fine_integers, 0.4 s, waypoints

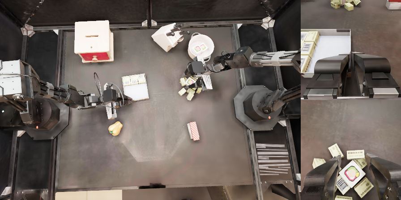R 126 -155 38, -14 69 -71, 98 19 -1, 43. L 54 95 28, 10 -90 -42, -99 -11 1, 1. Camera -146 15 917, 22 -1 -98, -4 -100 0
12643,-15507,3847,-15597,-18944,-6397,4312,5352,9529,2754,16287,-14430,10245,75

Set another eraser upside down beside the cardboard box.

13123,-15064,3763,-15582,-19021,-6410,4380,5336,9528,2752,16285,-14436,10256,0
